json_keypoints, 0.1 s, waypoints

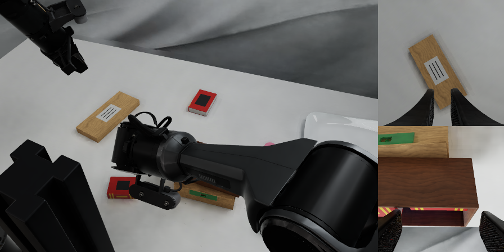R 279 64 119, 64 -3 -77, 4 100 0, 74. L 370 324 217, 40 -20 -89, -67 -73 -13, 15. Camera -100 -86 616, 66 23 -72, 32 -95 0
{"right": {"points": [202.6, 67.4, 211.8, 276.9, 17.5, 119.1, 281.1, 111.1, 119.5]}, "left": {"points": [321.6, 348.1, 324.0, 357.9, 310.8, 214.5, 381.5, 336.5, 219.2]}}

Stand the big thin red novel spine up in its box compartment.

{"right": {"points": [203.3, 65.7, 213.9, 277.7, 15.9, 121.4, 281.5, 108.9, 121.2]}, "left": {"points": [324.4, 347.1, 324.1, 360.3, 309.7, 214.5, 384.1, 335.1, 219.2]}}
